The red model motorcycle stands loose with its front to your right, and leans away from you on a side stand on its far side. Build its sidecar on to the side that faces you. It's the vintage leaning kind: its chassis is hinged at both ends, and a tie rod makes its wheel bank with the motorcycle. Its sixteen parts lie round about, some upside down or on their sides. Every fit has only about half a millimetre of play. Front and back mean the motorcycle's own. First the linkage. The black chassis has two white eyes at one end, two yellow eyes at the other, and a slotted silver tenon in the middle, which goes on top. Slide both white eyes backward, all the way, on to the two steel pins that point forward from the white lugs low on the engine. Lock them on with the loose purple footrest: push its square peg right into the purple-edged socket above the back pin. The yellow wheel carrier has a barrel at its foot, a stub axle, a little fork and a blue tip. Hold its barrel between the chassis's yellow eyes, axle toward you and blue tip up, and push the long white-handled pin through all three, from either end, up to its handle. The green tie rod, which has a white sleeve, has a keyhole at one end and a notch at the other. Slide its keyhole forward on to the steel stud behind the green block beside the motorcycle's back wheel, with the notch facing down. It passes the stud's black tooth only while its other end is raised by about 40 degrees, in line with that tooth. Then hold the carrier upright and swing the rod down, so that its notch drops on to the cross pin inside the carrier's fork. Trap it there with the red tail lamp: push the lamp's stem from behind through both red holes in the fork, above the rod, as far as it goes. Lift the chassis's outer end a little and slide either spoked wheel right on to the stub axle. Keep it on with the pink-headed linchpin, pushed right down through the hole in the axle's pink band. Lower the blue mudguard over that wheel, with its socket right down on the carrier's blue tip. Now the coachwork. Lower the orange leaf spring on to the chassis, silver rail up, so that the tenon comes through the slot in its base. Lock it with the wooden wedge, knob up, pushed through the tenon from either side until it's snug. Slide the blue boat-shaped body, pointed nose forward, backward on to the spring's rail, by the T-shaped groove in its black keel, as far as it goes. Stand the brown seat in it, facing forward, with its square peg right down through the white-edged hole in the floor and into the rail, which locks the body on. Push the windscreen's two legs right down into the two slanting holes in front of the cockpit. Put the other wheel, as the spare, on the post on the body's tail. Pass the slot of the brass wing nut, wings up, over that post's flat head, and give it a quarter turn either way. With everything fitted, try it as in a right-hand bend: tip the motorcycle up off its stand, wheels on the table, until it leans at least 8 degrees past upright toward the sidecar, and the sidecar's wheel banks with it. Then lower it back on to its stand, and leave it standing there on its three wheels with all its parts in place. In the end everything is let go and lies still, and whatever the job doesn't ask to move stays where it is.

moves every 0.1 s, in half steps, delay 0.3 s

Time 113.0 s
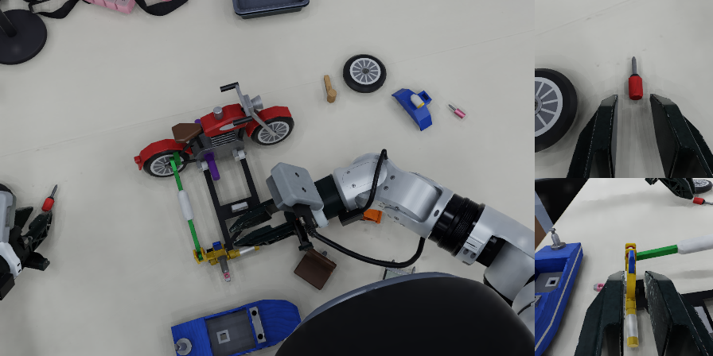C570 R493659286409526466468513594014e571638274 L429671298513563576599498484023e447626228

L507516512
L505512510
L505508504
L504506501
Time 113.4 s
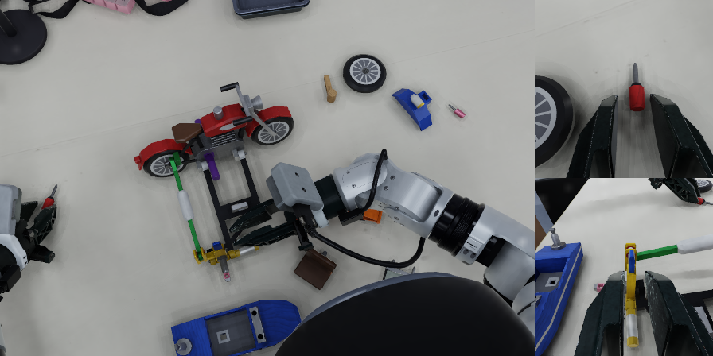C570 R493659286409526466468513594014e571638274 L429673301513563576599498485023e447627230

L506504502
L506504502
L508502502
L506502502
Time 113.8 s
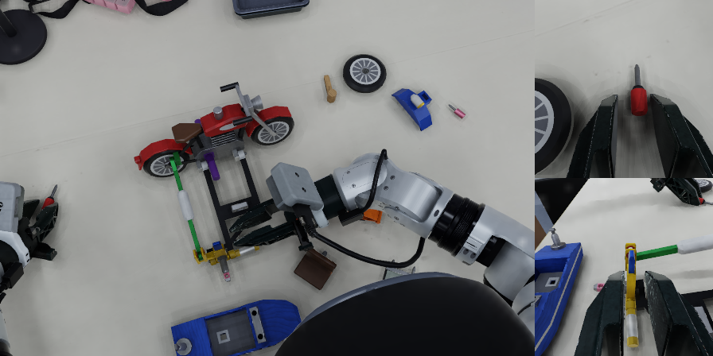C570 R493659286409526466468513594014e571638274 L429674301512563576599498485023e448627232

L506502502
hold
hold
L501502498500500500476
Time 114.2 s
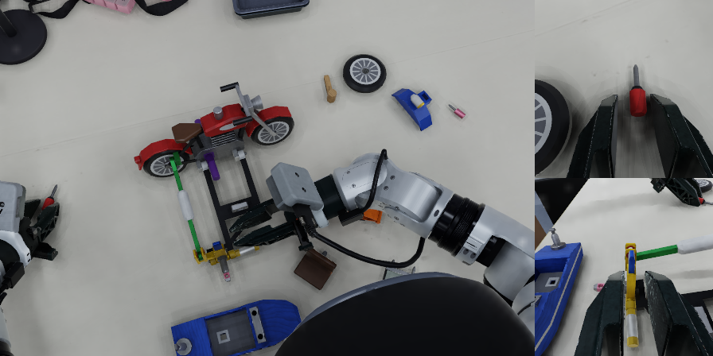C570 R493659286409526466468513594014e571638274 L429674302513563576599499484023e448628232

L501502498500500500476
L501502498500500500489
L499502498500500500491
L499500498500500500491
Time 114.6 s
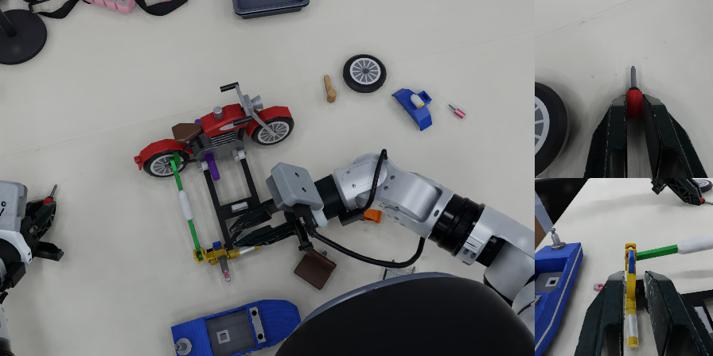C570 R493659286409526466468513594014e571638274 L430674302513563576599499484010e448628232

L499502498500500500491
hold
hold
hold
hold
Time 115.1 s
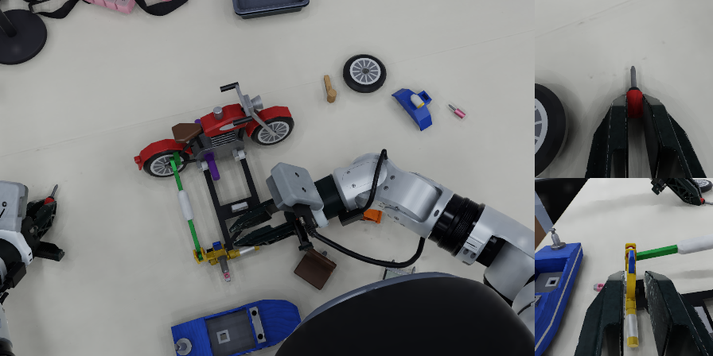C570 R493659286409526466468513594014e571638274 L430674302513563576599499483010e448628232

L498480499
L498460499
L506456500506514502491
L516462503515528505491
L528472492519540506491
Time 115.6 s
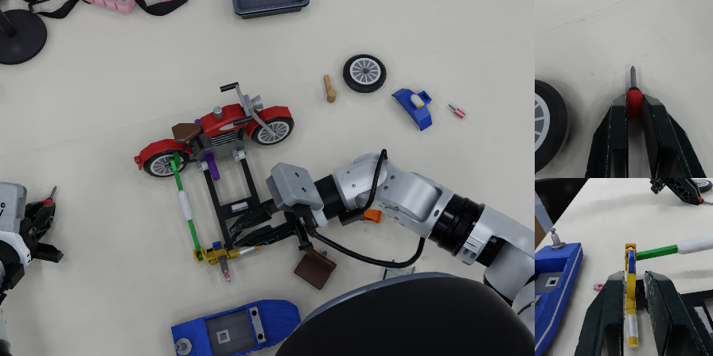C570 R493659286409526466468513594014e571638274 L430673301513564575599499484010e448627231

L530476482518542510491
L545474476518544510491
L554472472520542510491
L566470470520544510491
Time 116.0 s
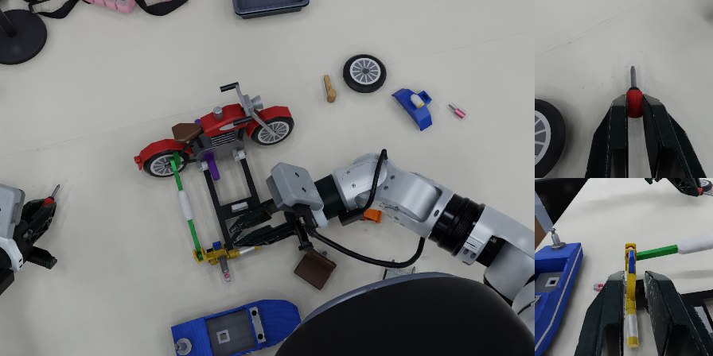C570 R493659286409526466468513594014e571638274 L433669299525560576595502468010e447626229

L573468472522544509491
L578468471523544507491
L578472469523544507491
L551476482517530505491
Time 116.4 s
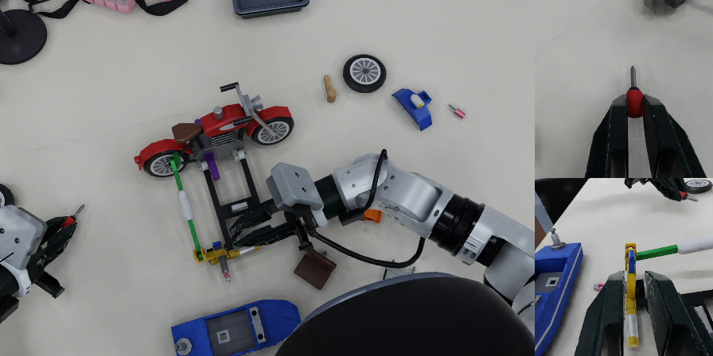C570 R493659286409526466468513594014e571638274 L442667292540556572584509446010e446625223

L553478483517530507491
L557482475517534507491
L548486479513528506491
L544488484513526504491
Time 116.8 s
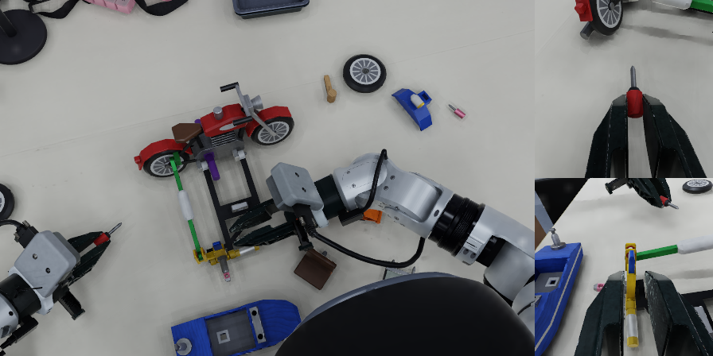C570 R493659286409526466468513594014e571638274 L454665287555551567569517430010e447624218

L545492482513526504491
L545494482513528504491
L541496483511526503491
L535498488510524503491
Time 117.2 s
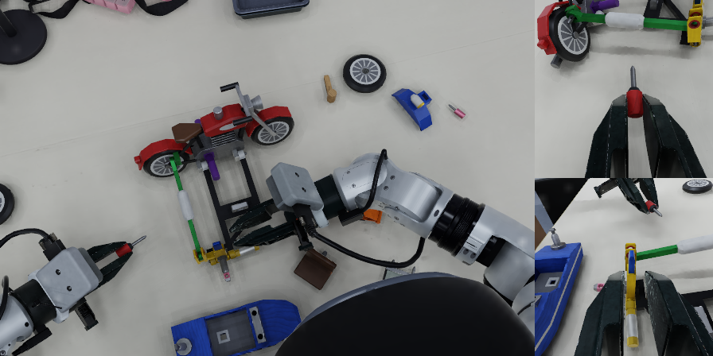C570 R493659286409526466468513594014e571638274 L462663283563548560557524421010e447624216

L530496492510522503491
L525498495510518503491
L516498496508514502490
L515500498506512502490
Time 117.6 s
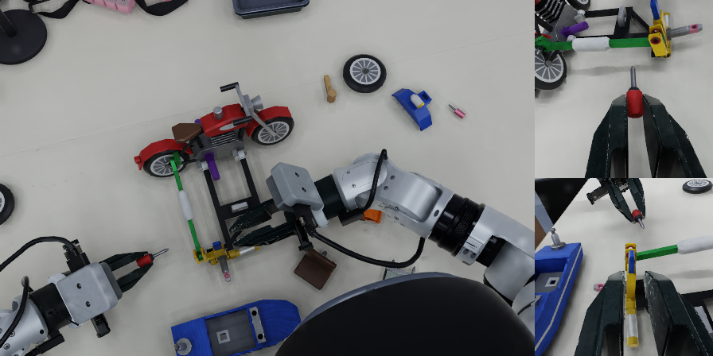C570 R493659286409526466468513594014e571638274 L468663280571547553544530415010e448625216

L516500501506512502490
L519502499506512502490
L515502500504510499490
L508500500502506499490
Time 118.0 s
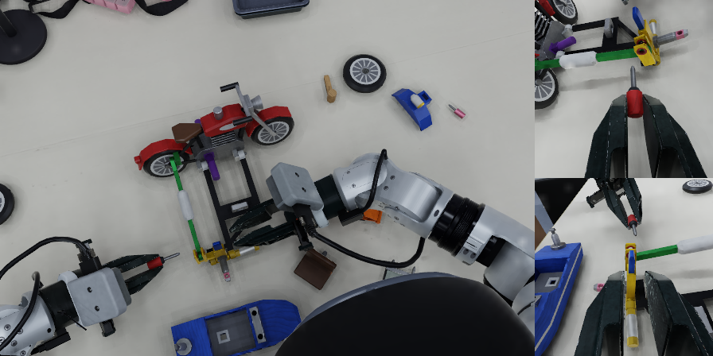C570 R493659286409526466468513594014e571638274 L471664280574546549536534413010e448627217

L504498501
L502496501
L502494501
L502496501
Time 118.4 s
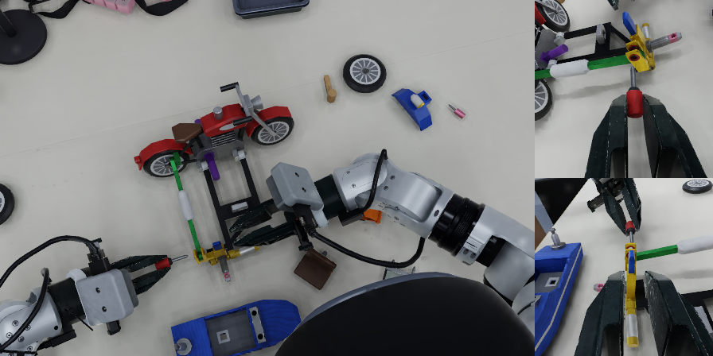C570 R493659286409526466468513594014e571638274 L473665279576546546532535412010e448628218

L501496502
L501496502
hold
hold
hold
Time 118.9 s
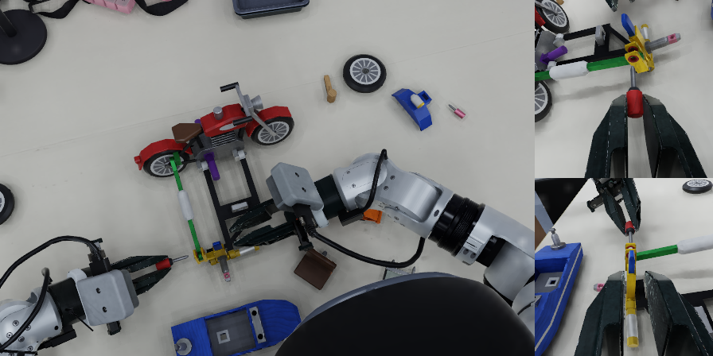C570 R493659286409526466468513594014e571638274 L473665279577546545531536412010e448628218

L502500499504502499490
L504504499507506498490
L502504499507504498490
L501504498
L501504498
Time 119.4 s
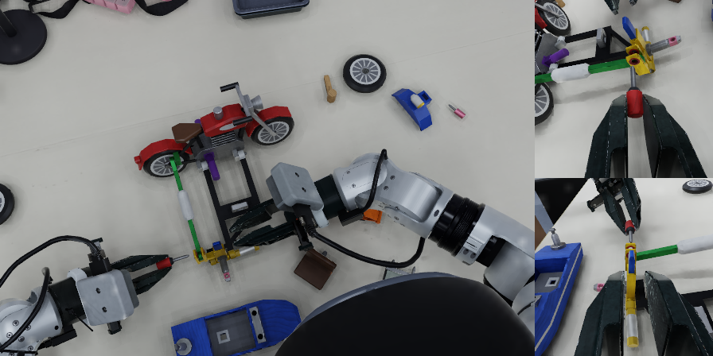C570 R493659286409526466468513594014e571638274 L474664280577544546531537412010e449628219

L502504499
L504504499
L504504499
L504504499
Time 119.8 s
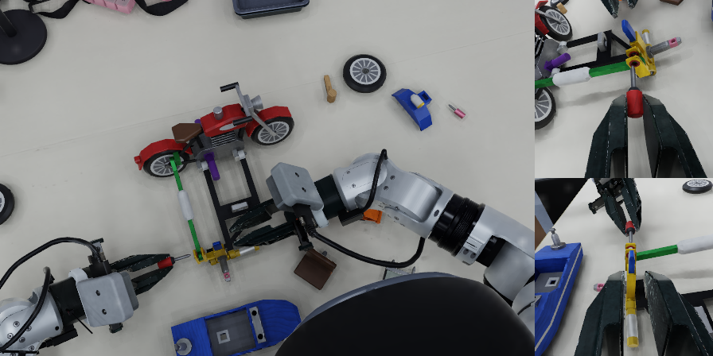C570 R493659286409526466468513594014e571638274 L474664280578542546530539413010e449629219

L504504499
L506502500
L506502500
L506502500
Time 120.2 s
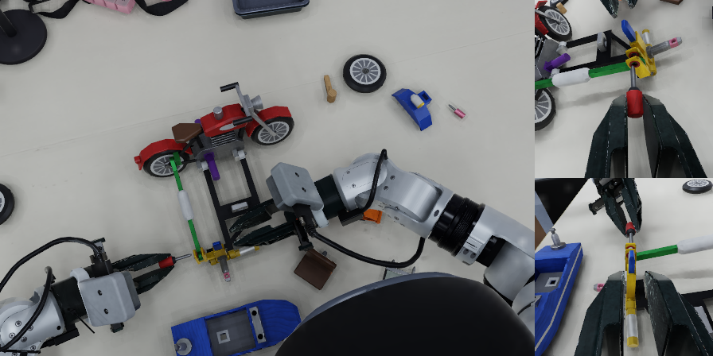C570 R493659286409526466468513594014e571638274 L474664280578543546530539413010e449629219

L504504499
L506504500
L507504498
L507502498
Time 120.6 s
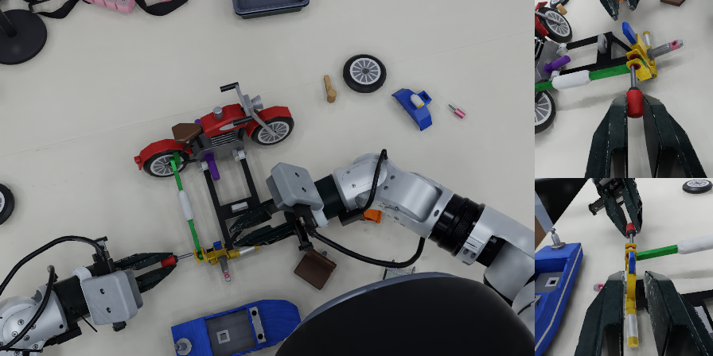C570 R493659286409526466468513594014e571638274 L475664280578543546530539413010e449629219

L504502499
hold
hold
hold
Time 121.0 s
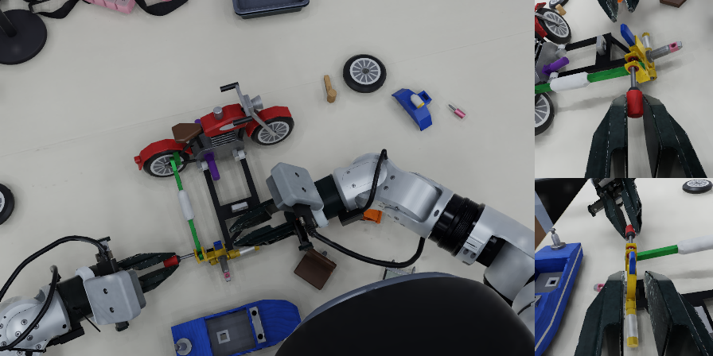C570 R493659286409526466468513594014e571638274 L476664280578542546530539413010e449630219

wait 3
L506500502499502502490
L511500503
L511500503
L511498503
L513498504
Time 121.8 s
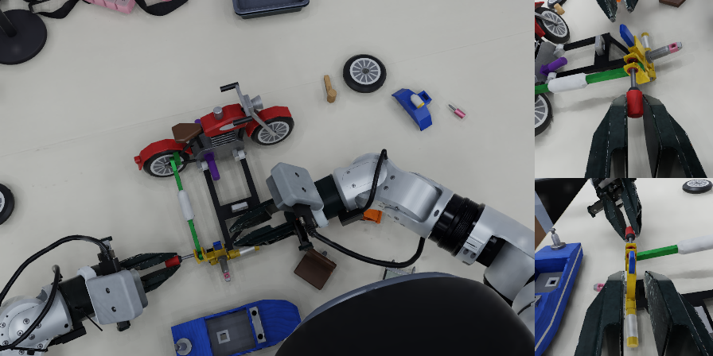C570 R493659286409526466468513594014e571638274 L477665280578543545529538412010e449630219

L511498503
L511500503499502504490
L511500503
L510500503
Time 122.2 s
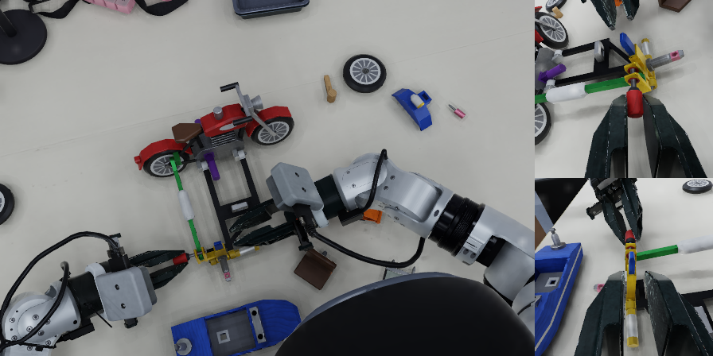C570 R493659286409526466468513594014e571638274 L479664281578543545529539412010e449630219

L503498503
hold
hold
hold
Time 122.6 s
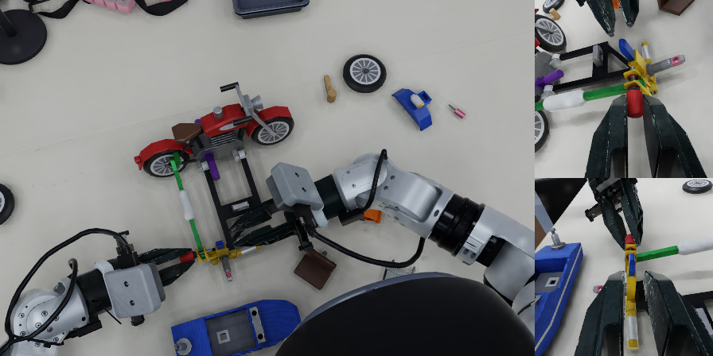C570 R493659286409526466468513594014e571638274 L481664282578544544528538412010e449630219

L498500499
L494498498
L494500498
L496500499
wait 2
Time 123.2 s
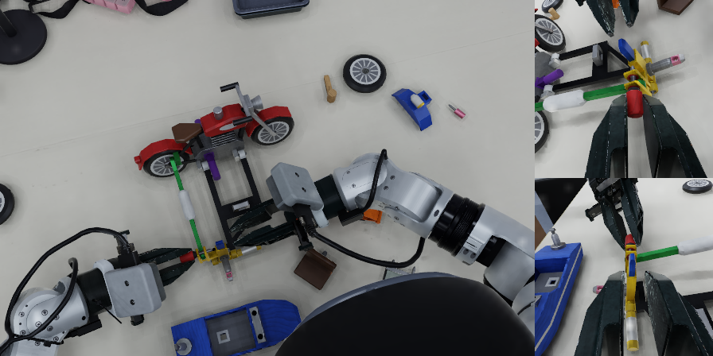C570 R493659286409526466468513594014e571638274 L480665282578545544527538412010e449629219

L500498500500500500514
L500498500500500500511
L499498502500500500508
hold
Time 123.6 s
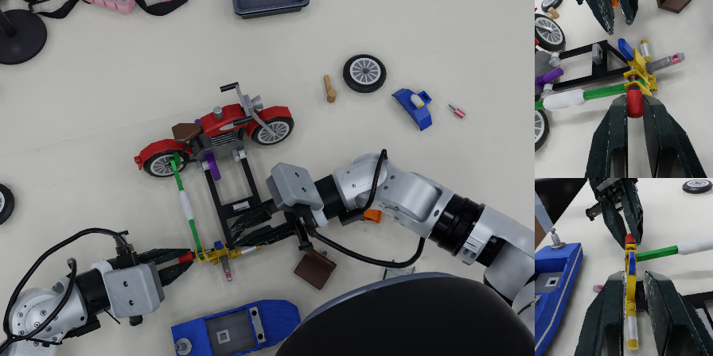C570 R493659286409526466468513594014e571638274 L480665281578545544527538412011e449629219

hold
hold
hold
hold
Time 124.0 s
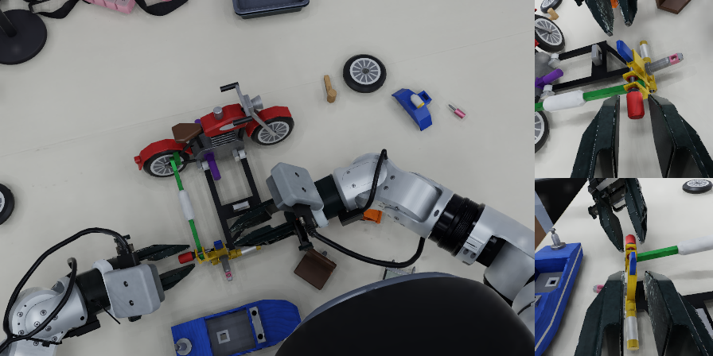C570 R493659286409526466468513594014e571638274 L480664281578545543527538412020e449629219

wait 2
R504496501513492491540 L477486487
R505492504524484484540 L454472472
R510492509534480479540 L461476476
R514496510532478476531 L484486491
R522498517534480477518 L499496498
R527500523534480477506
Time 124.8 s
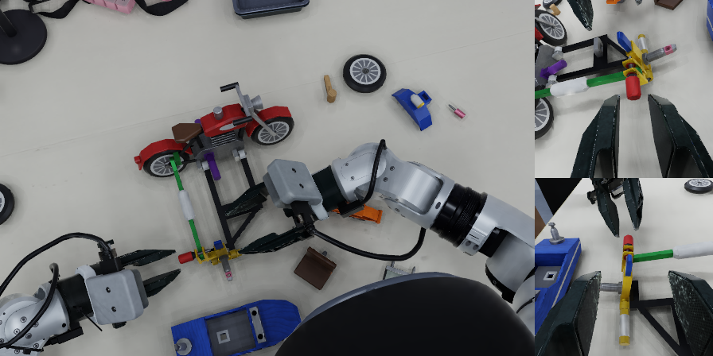C570 R493658287413533464464506593053e571635277 L475662279577546543527538411020e448627218

R531502530534480477500
R533502537534480477500
R537504544534480477500
R540504548536480477500
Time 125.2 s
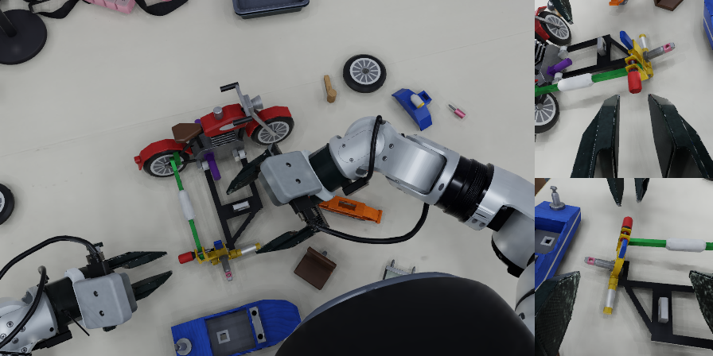C570 R496656291423551462452492588077e571629282 L474661278578545544527538412020e447626217

R543504552536480477500
R546504556536480477500
R549504561536480477500
R550506563536480477500
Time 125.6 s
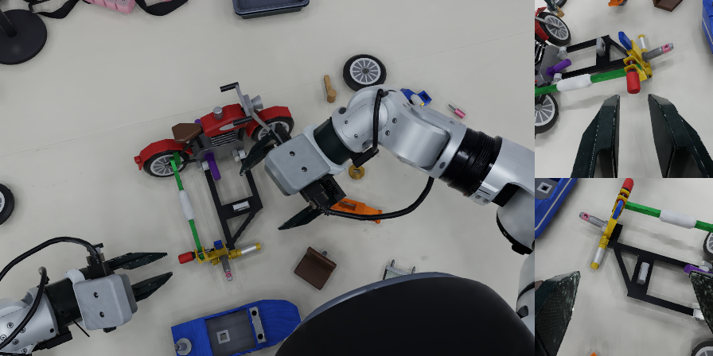C570 R502656298435568466440482578077e571623286 L474661278578545544527538412020e447626217

R551506566536480477500
R553508566537480475500
R556508569539480476500
R556508569539480476500
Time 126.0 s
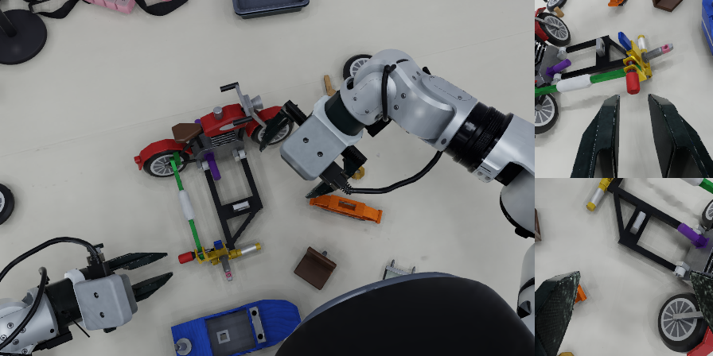C570 R510657307449582474428475564077e570618289 L474661278578545544527538412020e447626217

R557508567536480477500
R557510567537482475500
R553510566536482477500
R551510566536480477500
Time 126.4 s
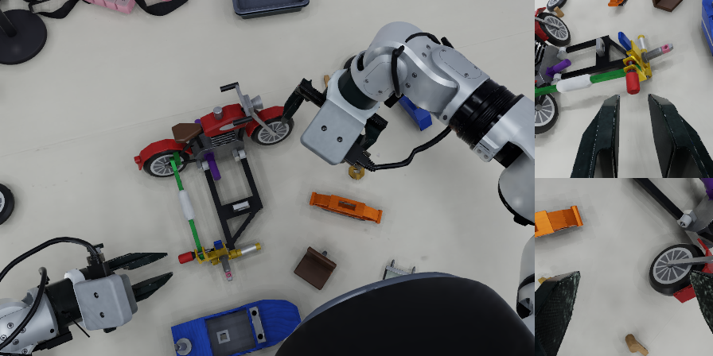C570 R518658318463592488417473548077e568614291 L474661278578545544527538412020e447626217

R550512563536480477500
R551514561537480475500
R550516557537482475500
R546514556537480475500
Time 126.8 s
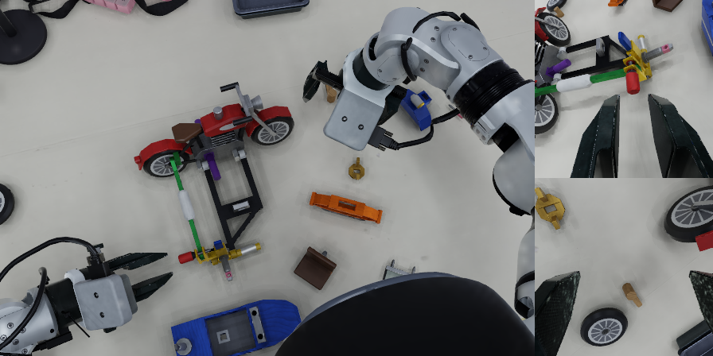C570 R527659329475597505409475532077e565612292 L474661278578545544527538412020e447626217

R545514551537480474500
R540510548535482475500
R528506533524488482500
R522506530524490484500
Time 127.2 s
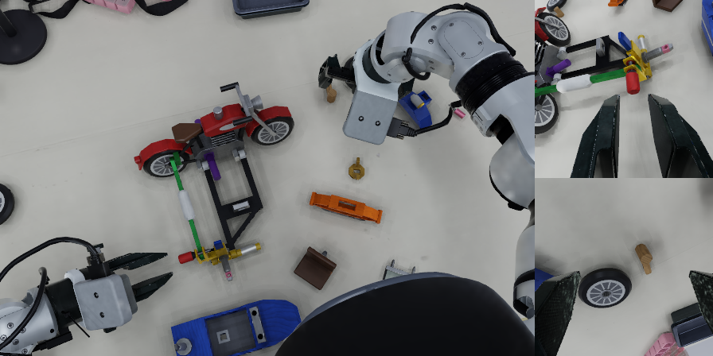C570 R533662339485596523403481515077e564610292 L474661278578545544527538412020e447626217

R522506530524490484500
R521506527524490484500
R518504522518494489500
R516504517515496492500
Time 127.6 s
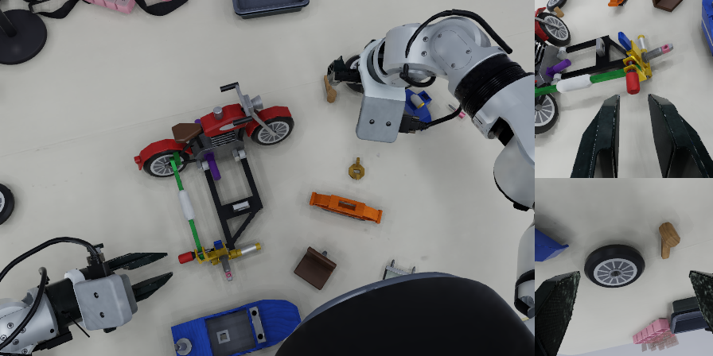C570 R537664344492593536401490503077e565610292 L474661278578545544527538412020e447626217

R515504519513496491500
R515506519515496492500
R515508519516496490500
R514506517513498491500
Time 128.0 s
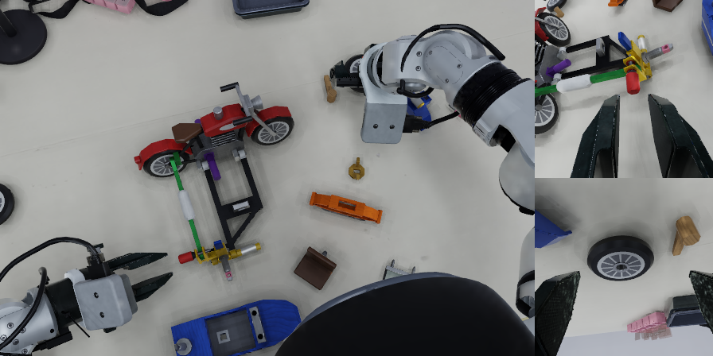C570 R538666346495590544400495497077e566611292 L474661278578545544527538412020e447626217

R511500514508500494500
R508498509
R508498507
R508496507
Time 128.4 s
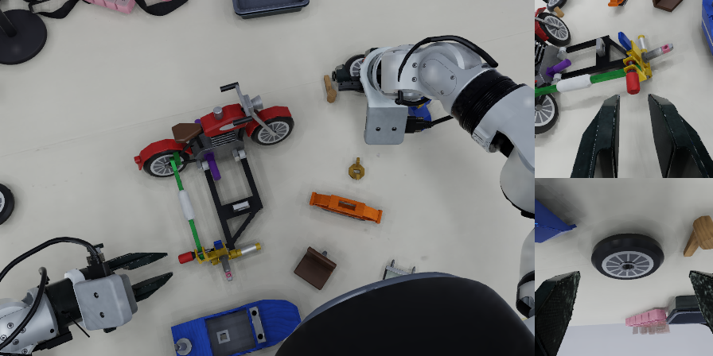C570 R539668348497587549400500494077e566612292 L474661278578545544527538412020e447626217

R510496507
R508498507
R505498506
R503496503
hold
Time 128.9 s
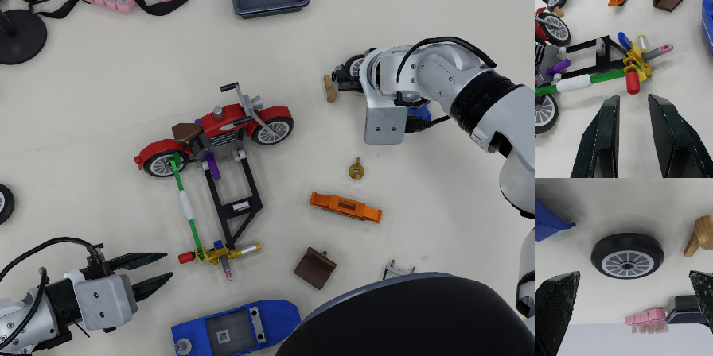C570 R540668348497587550400500493077e566612292 L474661278578545544527538412020e447626217

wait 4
R500510508
R500518513
R504524516
R508516509
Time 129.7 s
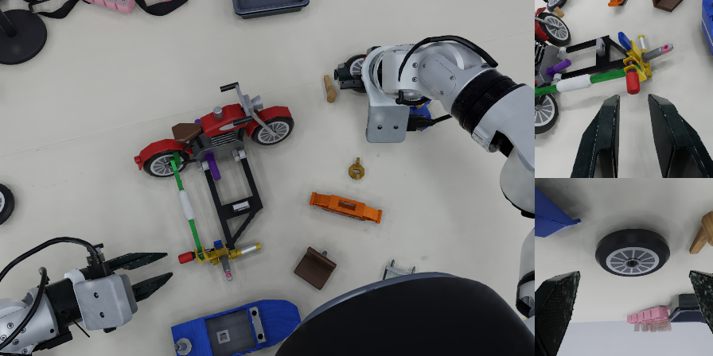C570 R540667349498586551400501494077e566612292 L474661278578545544527538412020e447626217

R507514506
R507514506
R506516508
R504518507
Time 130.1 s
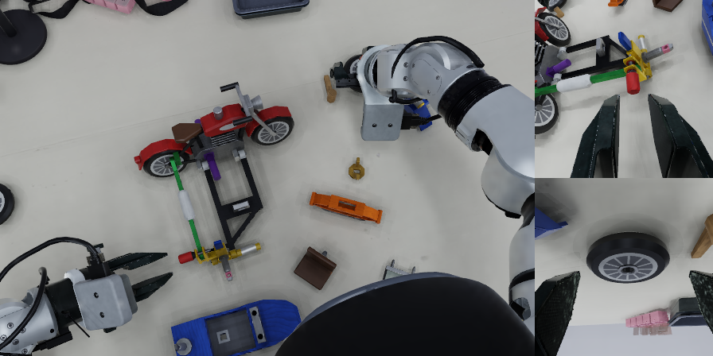C570 R539670351497586551400500494077e562613292 L474661278578545544527538412020e447626217

R506518508501500496500
R511514505
R508508502
R506504500
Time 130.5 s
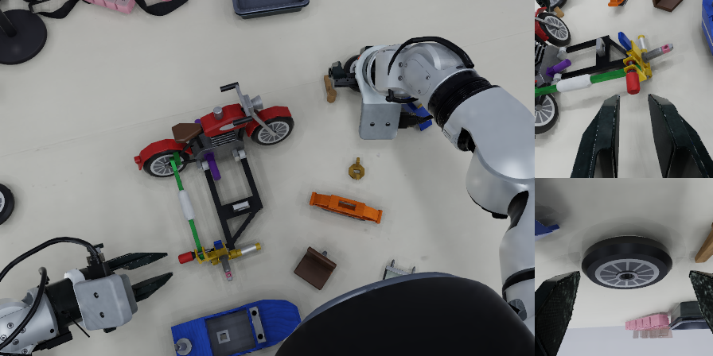C570 R539672352496586551400499494077e558614292 L474661278578545544527538412020e447626217

R504504499
R504504499
R504504499
hold
